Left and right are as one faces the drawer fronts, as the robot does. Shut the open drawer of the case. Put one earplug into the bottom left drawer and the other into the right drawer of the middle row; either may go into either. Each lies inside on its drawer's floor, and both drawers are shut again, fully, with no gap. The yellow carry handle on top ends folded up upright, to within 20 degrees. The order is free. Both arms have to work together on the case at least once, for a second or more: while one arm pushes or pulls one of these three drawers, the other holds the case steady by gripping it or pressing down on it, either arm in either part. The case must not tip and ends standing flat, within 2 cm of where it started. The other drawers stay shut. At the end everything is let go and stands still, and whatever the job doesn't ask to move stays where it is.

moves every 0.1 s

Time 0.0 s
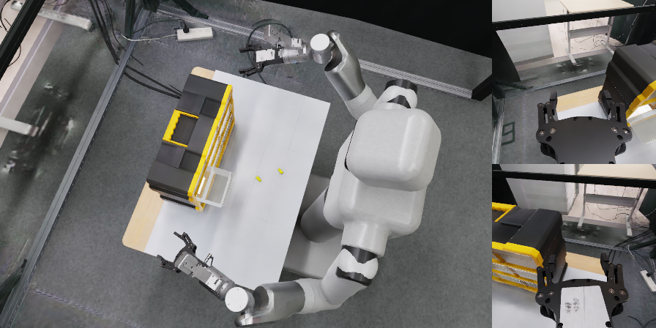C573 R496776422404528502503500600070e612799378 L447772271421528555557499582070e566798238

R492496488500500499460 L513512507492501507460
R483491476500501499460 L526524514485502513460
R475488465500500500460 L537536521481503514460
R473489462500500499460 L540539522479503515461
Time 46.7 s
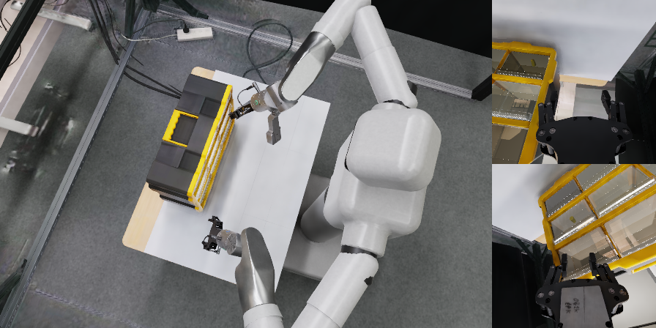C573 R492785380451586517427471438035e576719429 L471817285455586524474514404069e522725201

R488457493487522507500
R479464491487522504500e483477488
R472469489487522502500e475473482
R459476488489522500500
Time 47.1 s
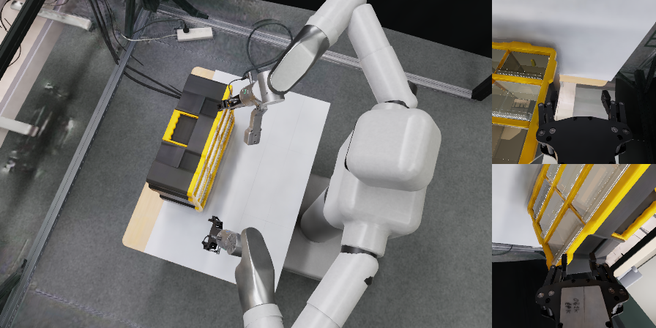C573 R483772377453587517413458474035e568712423 L471817285455586524474514404069e522725201

R451485485488521497500
R447495482488519495500
R447502482489518495500e455494458
R448505482490518495500e457494452
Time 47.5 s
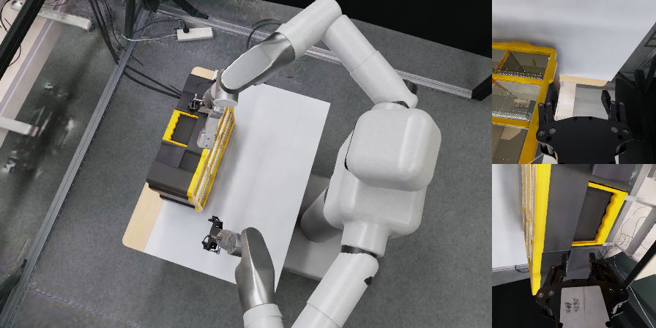C573 R462769371463592513408462507035e551711409 L471817285455586524474514404069e522725201

R446502485491518496500
R454502486491516496500
R463505486492513496500
R480504491496506498500
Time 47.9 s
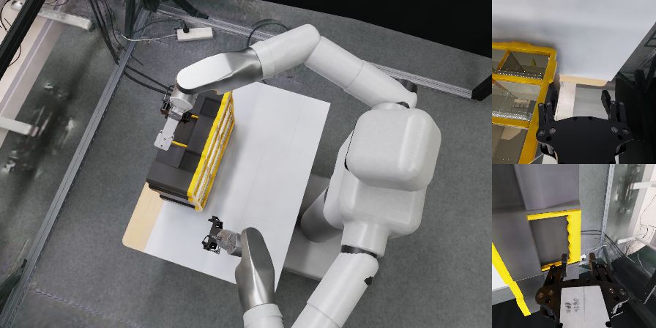C573 R446769367469595510410468529035e538712392 L471817285455586524474514404069e522725201

R495504494e496496489
R501503497e500495497
hold
R500500498
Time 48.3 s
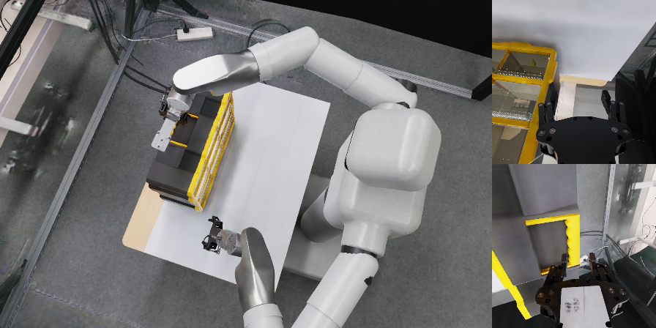C573 R444770367470595510410469531035e538711389 L471817285455586524474514404069e522725201

R500500497
R500500497
hold
hold
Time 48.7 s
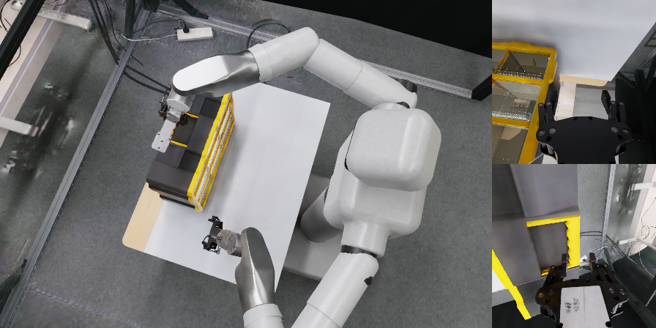C573 R444770366470595510410469530035e537711389 L471817285455586524474514404069e522725201

hold
R498512501
R496524501
R497529501
R497525500
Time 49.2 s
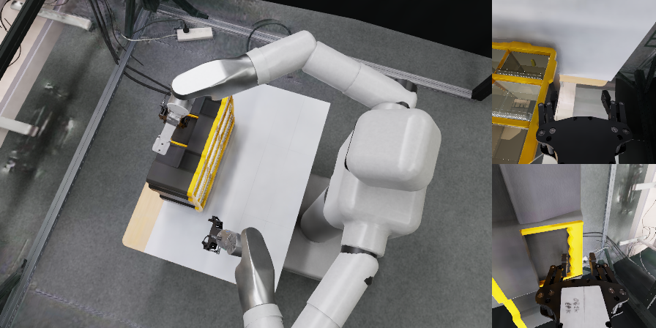C573 R443777366470595510410468530035e537715389 L471817285455586524474514404069e522725201

R498517500e498502495
R499511500e498498495
R498504504
R499503502
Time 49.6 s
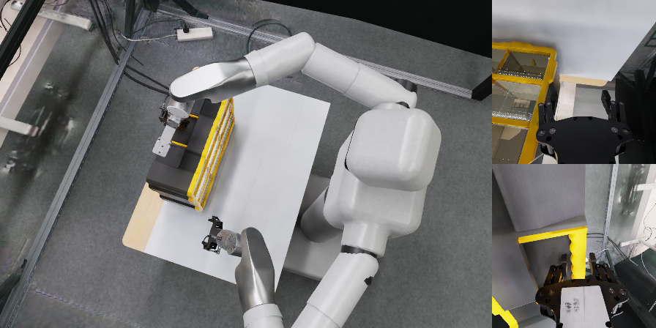C573 R442781366470595509410469530035e536715388 L471817285455586524474514404069e522725201

R500503501500500499478
R500502501500500499478
R500502500500500500485
R501502500500500500491
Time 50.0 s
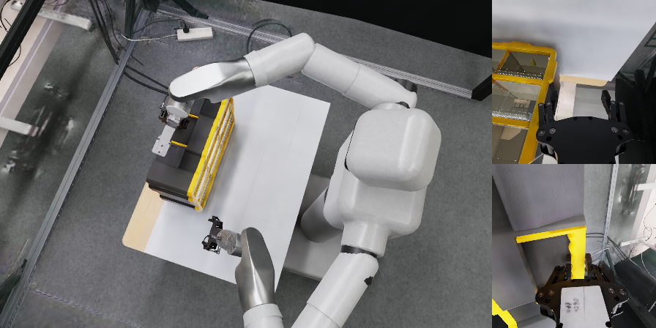C573 R442781367470595510410469530022e536715387 L471817285455586524474514404069e522725201

R501502500500500500491
R501502500500500500491
R501502500
R501502500
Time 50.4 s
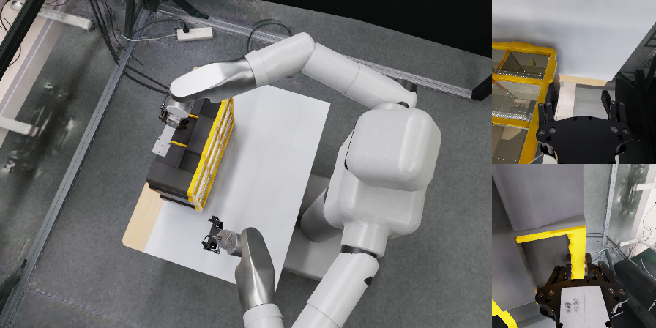C573 R442781367470595510410468530022e536715388 L471817285455586524474514404069e522725201

R501502500
R501502500
R501502500
R501502500
R501502500
R501502500
R501498500501500503490
R501494500503500508490
R502489499505500513490
R503485499506500517490
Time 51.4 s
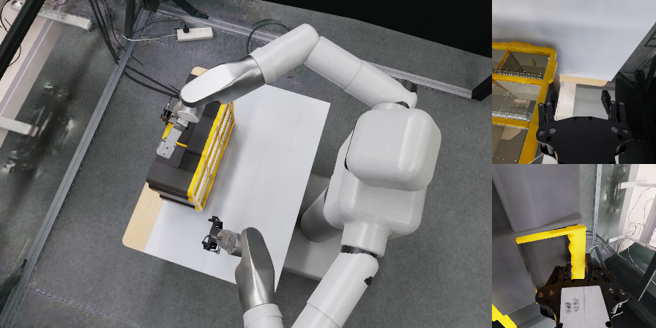C573 R442779366460591514414457529022e539714393 L471817285455586524474514404069e522725201

R506483497506499520490
R508482497506499521490
R511483496506499521490
R512484495506499521490
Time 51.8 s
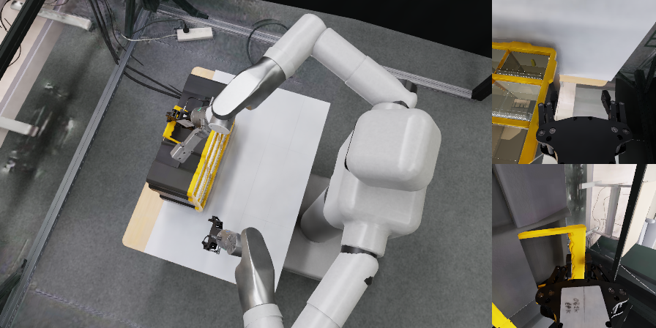C573 R444771366435572522431431523021e545719404 L471817285455586524474514404069e522725201

R514487495507499521490
R517485495509499523490e509468500
R521485494510499526490e505480500
R525486493511499528490e501494499
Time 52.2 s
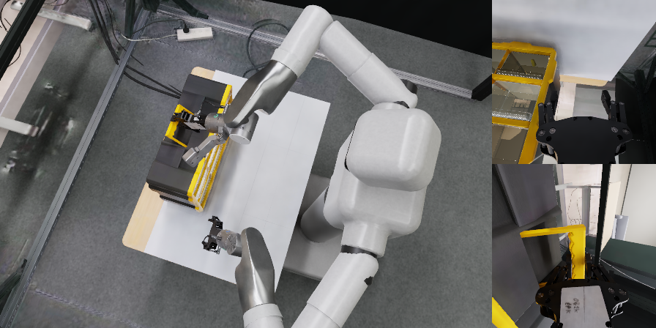C573 R448767364418550527453413517021e547713406 L471817285455586524474514404069e522725201

R527488492511500529490
R529490491511500529490
R526494492510500525490
R524497493508500521490e496536504
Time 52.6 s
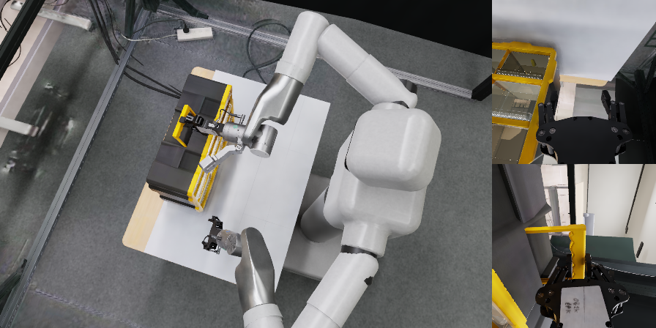C573 R455764362407521531480402507020e546718407 L471817285455586524474514404069e522725201

R516500495505499513490
R506502498501500503490
R501502499
R501502499
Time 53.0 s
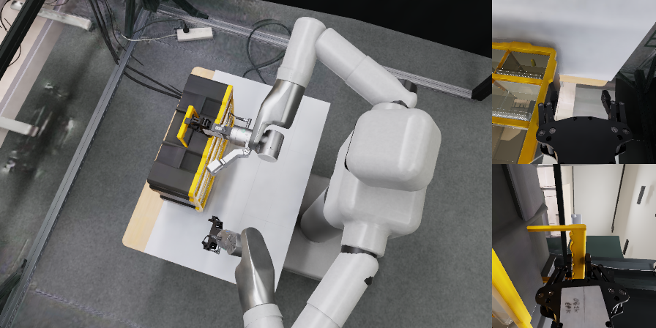C573 R457763361406514531487401504020e546723407 L471817285455586524474514404069e522725201

R501502499
hold
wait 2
R501502499500500499522
R501502499500500499522
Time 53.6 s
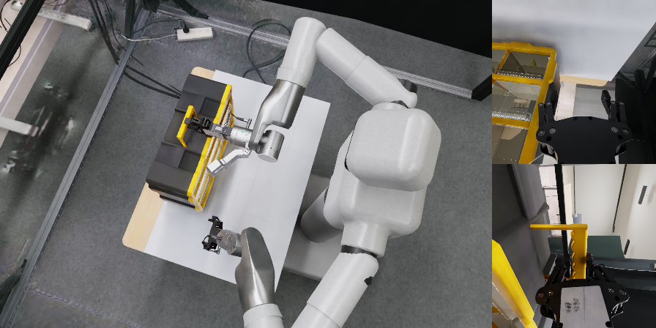C573 R458764361406515531486401505031e546723407 L471817285455586524474514404069e522725201

R500500499500500500517
R500498500
R515493501498500495529
R530489502496499489528
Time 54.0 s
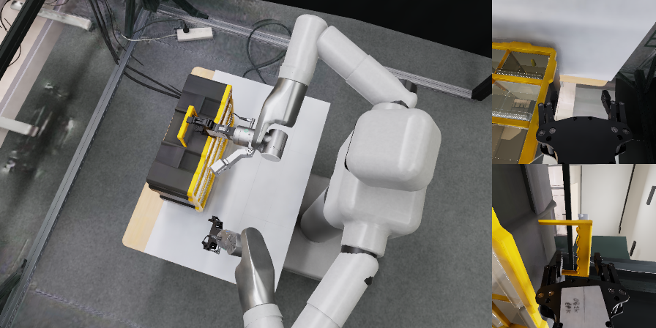C573 R462765361407522530479403507058e549718409 L471817285455586524474514404069e522725201

R528480519497497488518e534448520
R523479536497496488500e552443527
R521477546497498489500
R522477546497498488500
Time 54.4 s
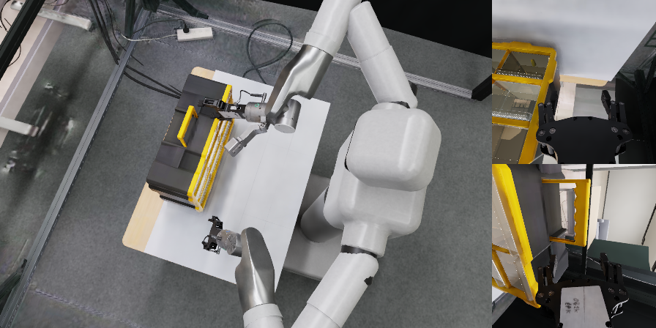C573 R471761371412540523461409510068e565700417 L471817285455586524474514404069e522725201

R517479540497498490500e563461510
R514481534498499493500e553475507
R507487521
R501493508
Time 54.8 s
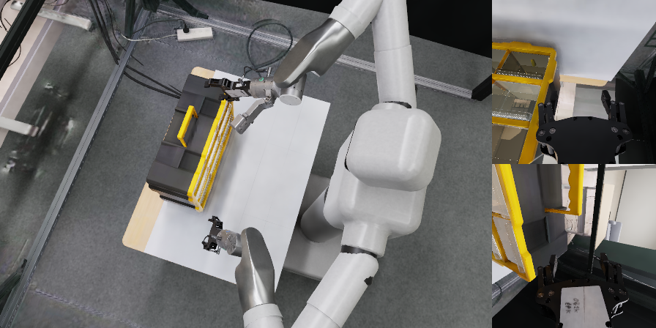C573 R477755383416551520450414511068e584689420 L471817285455586524474514404069e522725201

hold
hold
hold
hold
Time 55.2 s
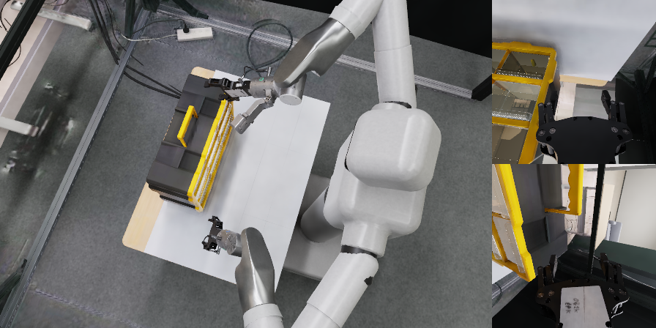C573 R477755383416551520450414511068e584689420 L471817285455586524474514404069e522725201

hold
hold
hold
hold
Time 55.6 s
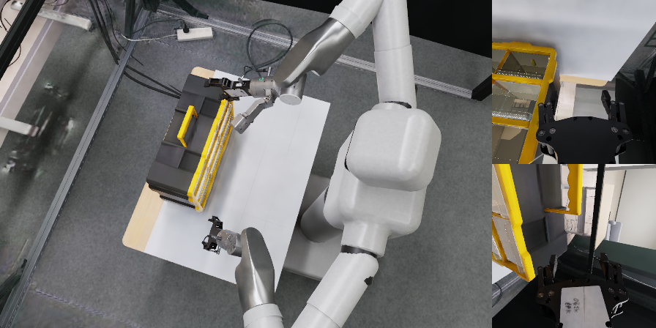C573 R477754383416551520450414512068e584689420 L471817285455586524474514404069e522725201

hold
hold
hold
hold
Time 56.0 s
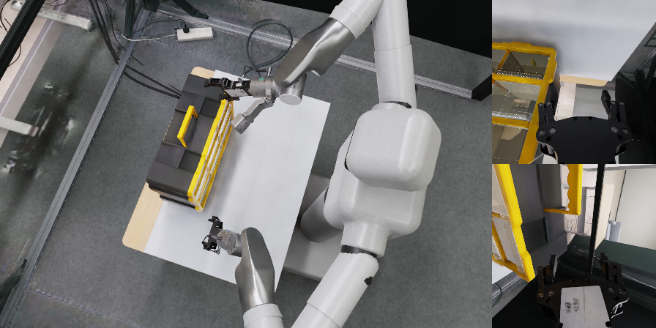C573 R477754383416551520450414512068e585689420 L471817285455586524474514404069e522725201

done
